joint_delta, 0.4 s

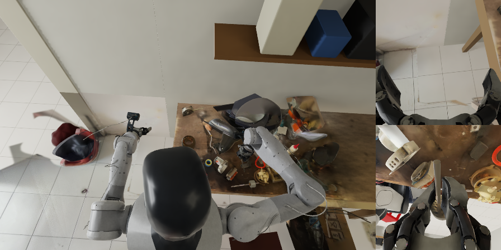R joints 20 -16 -26 -104 8 22 85, 362 -357 138, -4 7 -100, 14 -99 -8, 7. L joints 79 -78 -84 -105 72 1 -61, 560 239 152, 81 -13 -58, -14 -99 2, 126. Camera -96 -34 1243, 52 -1 -85, 0 -100 1

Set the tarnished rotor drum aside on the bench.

R470462437557508498469493
